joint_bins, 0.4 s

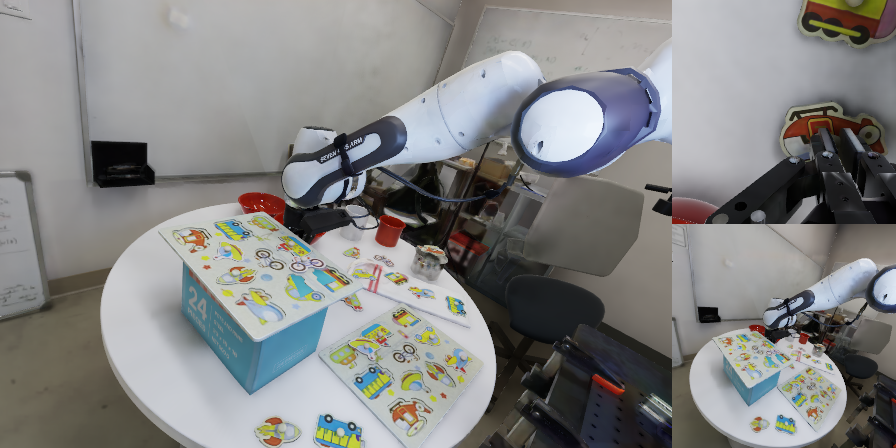R joints 1 80 -1 -52 1 132 0, 755 5 28, 0 0 -100, -1 100 0, 11. Camera 254 499 485, 56 -72 -42, -69 -68 24

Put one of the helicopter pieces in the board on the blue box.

124 84 132 91 124 122 85 1
